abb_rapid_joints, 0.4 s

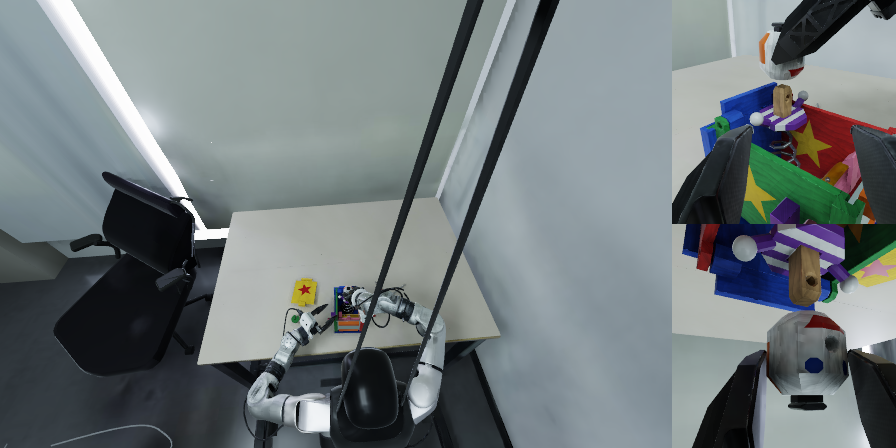R joints -97 -44 69 4 -51 -38 48, 373 5 175, 64 31 -71, -44 90 0, 36. L joints -25 64 -40 -2 -63 -22 -28, 312 80 148, 56 -83 5, -83 -56 1, 48. Camera -77 75 1094, 65 -4 -76, -9 -100 -2
T_ROB_R: MoveAbsJ [-97.0,-43.6,69.1,3.7,-51.2,-37.8,47.9], vmax, fine, tool0;
T_ROB_R: g_MoveTo 35.7;
T_ROB_L: MoveAbsJ [-25.4,64.4,-39.8,-2.4,-63.2,-21.7,-27.6], vmax, fine, tool0;
T_ROB_L: g_MoveTo 47.8;

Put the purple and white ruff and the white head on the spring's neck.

T_ROB_R: MoveAbsJ [-96.5,-43.7,69.3,2.8,-51.7,-36.7,48.2], vmax, fine, tool0;
T_ROB_R: g_MoveTo 32.5;
T_ROB_L: MoveAbsJ [-25.3,64.5,-39.7,-2.6,-63.2,-21.7,-27.6], vmax, fine, tool0;
T_ROB_L: g_MoveTo 46.5;
